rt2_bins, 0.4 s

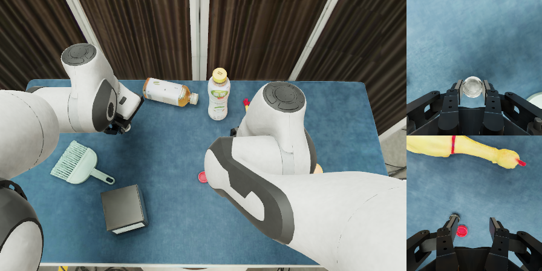R 443 -124 128, -4 10 -99, -90 -43 -1, 47. L 582 215 58, -2 -3 -100, -89 45 0, 29. Camera 210 -29 873, 38 1 -92, 1 -100 0

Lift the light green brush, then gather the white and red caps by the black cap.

0 128 99 146 122 127 113 114 115 92 128 129 129 128 254
